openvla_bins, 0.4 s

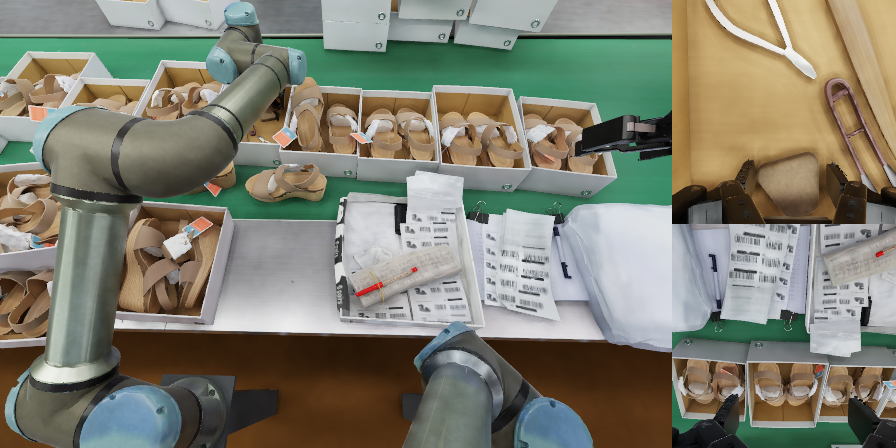R 386 -104 444, 2 -1 100, -100 -4 2, 87. L -222 -354 1021, 1 47 88, -100 -7 5, 61. Camera 757, -1 -46 -89

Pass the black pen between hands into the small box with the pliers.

177 157 176 105 128 132 104 131 96 53 129 130 127 178
